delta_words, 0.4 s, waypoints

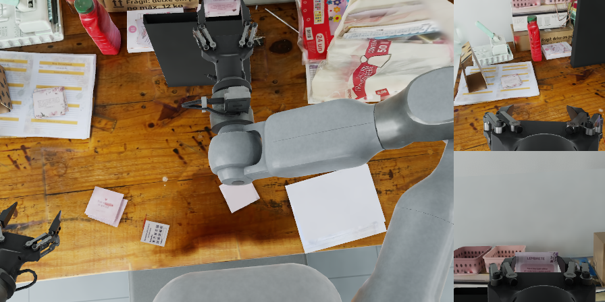R -9 958 529, -10 8 99, 99 3 10, 70. L -371 1113 164, 15 58 80, 98 1 -19, 89. Camera 1314, 0 97 25, 100 0 0

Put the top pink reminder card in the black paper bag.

R right 2 down 20 near 2 tipaway 0 close 7
